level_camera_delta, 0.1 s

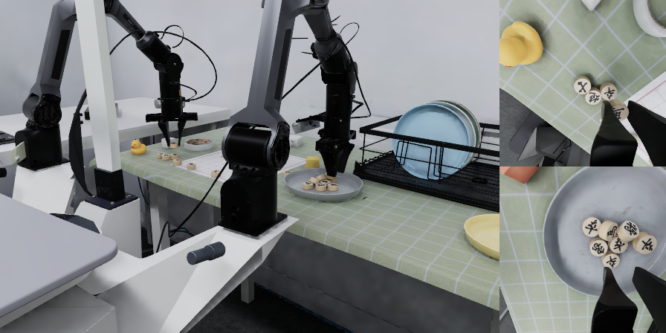R 198 317 974, 1 100 0, 66 -1 75, 32. L -218 319 1239, 2 100 1, 100 -2 5, 23. Camera 372, 0 30 95, 100 0 0

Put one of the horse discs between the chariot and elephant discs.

R505502506501477499499 L511495477500477501493
